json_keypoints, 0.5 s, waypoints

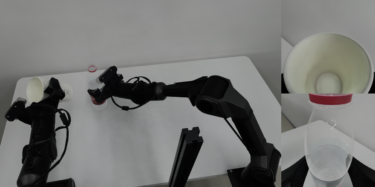R 393 190 152, 58 72 -38, 78 -62 0, 62. L 264 322 295, 100 7 -7, 10 -69 71, 75. Camera -235 102 834, 64 -9 -77, -13 -99 0
{"right": {"points": [323.9, 103.6, 198.1, 360.8, 215.9, 152.3, 425.2, 164.6, 152.1]}, "left": {"points": [144.1, 313.5, 302.8, 268.2, 289.2, 328.6, 259.0, 354.8, 261.0]}}

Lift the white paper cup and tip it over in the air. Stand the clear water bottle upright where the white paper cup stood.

{"right": {"points": [319.6, 118.1, 177.0, 358.0, 228.4, 130.3, 417.4, 181.6, 130.0]}, "left": {"points": [137.3, 316.4, 303.3, 261.0, 297.2, 333.9, 252.4, 356.8, 261.6]}}
